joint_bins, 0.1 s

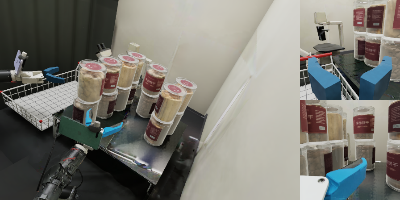R joints 24 12 -8 49 -20 93, 265 -236 300, 97 17 17, 19 -98 -7, 120. L joints 6 54 -31 61 -41 82, 362 131 313, 84 -54 8, -54 -84 0, 120. Camera -252 -529 800, 84 21 -51, 39 -87 29

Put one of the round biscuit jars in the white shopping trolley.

172 121 124 162 103 83 255 127 123 125 139 126 115 255
